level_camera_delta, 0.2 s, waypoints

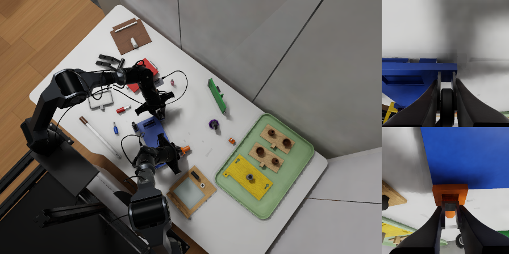R -52 1142 151, 46 86 21, -42 0 91, 20. L -128 1152 303, 22 86 -46, 88 3 48, 20. Camera 1191, 0 98 22, 100 0 0

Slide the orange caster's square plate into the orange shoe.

R500500500500500500513 L501501498500500501480
